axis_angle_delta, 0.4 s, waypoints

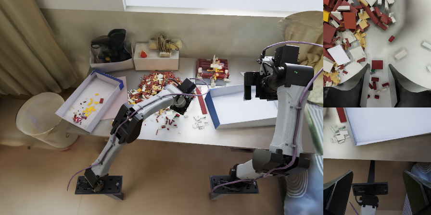R 274 -361 311, 47 -3 -88, -4 -100 1, 87. L 370 -77 37, 33 -22 -92, -55 -84 0, 30. Camera -152 -1 960, 51 2 -86, 0 -100 -2

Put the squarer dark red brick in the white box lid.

right position: 0.0 0.0 0.0
left position: -0.4 0.4 -2.1; rotation: 0.86 0.51 0.00 1.4; gripper: 3.1
